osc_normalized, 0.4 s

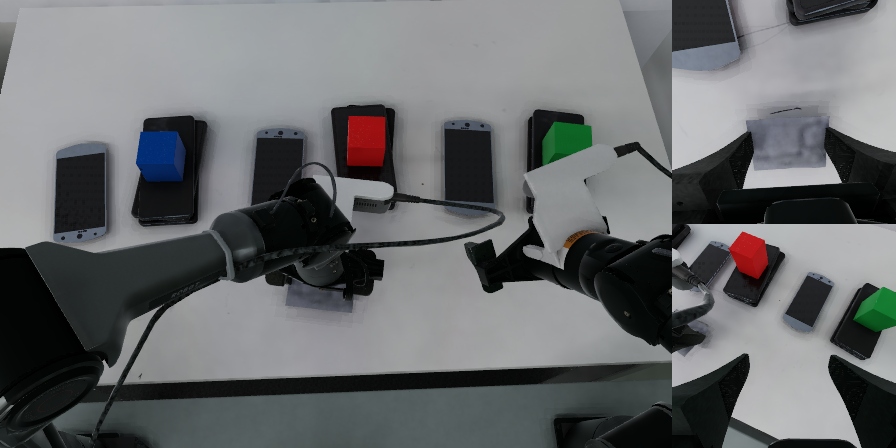R 230 -198 115, 52 21 -83, 38 -93 0, 93. L 214 18 31, 7 -2 -100, -14 -99 1, 81. Camera -13 11 728, 40 -2 -92, -2 -100 1

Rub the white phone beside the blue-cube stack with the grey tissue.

[0.000, 0.000, 0.000, 0.000, 0.000, 0.000, -1.00, 0.002, 0.000, -0.048, 0.000, 0.000, 0.000, -0.65]
